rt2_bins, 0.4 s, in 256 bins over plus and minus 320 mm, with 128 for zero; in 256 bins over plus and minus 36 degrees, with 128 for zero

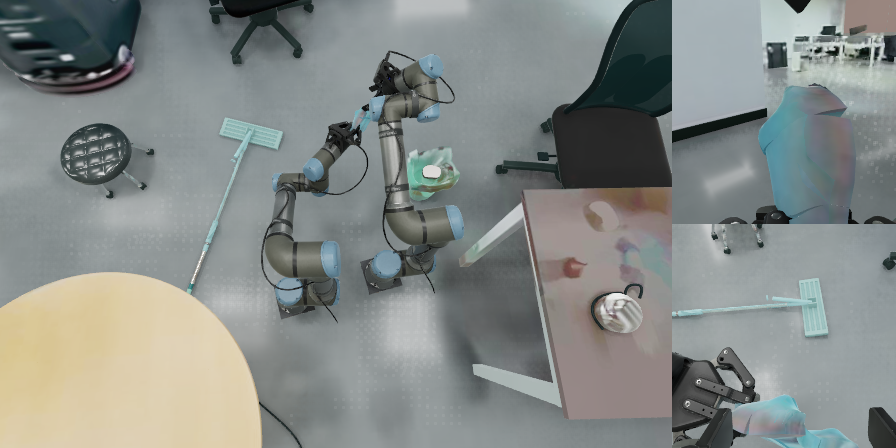R 547 -261 776, 36 53 -77, 83 -56 0, 87. L 532 -229 655, 61 -77 -18, -79 -62 0, 14. Camera -284 89 1960, 31 -9 -95, -27 -96 0

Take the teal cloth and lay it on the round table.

0 128 128 128 128 128 128 1 132 137 132 129 123 136 255
